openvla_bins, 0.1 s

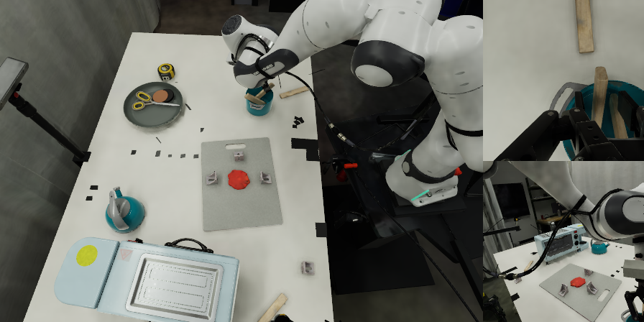R 97 -302 1103, 37 28 89, 32 86 -41, 40. Camera 930, 0 -48 -88

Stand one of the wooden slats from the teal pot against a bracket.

128 128 129 128 128 128 115
